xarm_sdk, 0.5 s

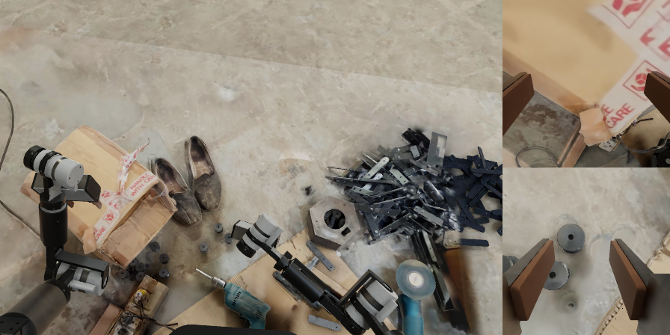R 538 -46 91, 50 -15 -85, -26 -97 2, 37. L 491 470 335, 2 -2 -100, 2 -100 2, 74. Camera 79 -25 1445, 45 2 -89, 7 -100 1
right.set_servo_cartesian([538.3, -45.5, 91.4, 178.7, -31.4, -14.2])
right.set_gripper_position(420)
left.set_servo_cartesian([490.7, 469.8, 335.3, 178.9, -1.3, 1.1])
left.set_gripper_position(850)

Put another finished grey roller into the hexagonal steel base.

right.set_servo_cartesian([518.9, 62.2, 67.9, 179.8, -28.8, 8.7])
right.set_gripper_position(422)
